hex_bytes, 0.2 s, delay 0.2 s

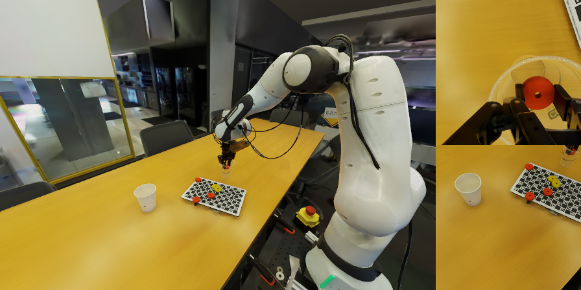R 69 510 782, 0 100 0, -74 0 -68, 37. Camera 591, 1 43 90, 100 -3 0

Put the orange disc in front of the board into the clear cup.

7FF8037FB800800800FF1
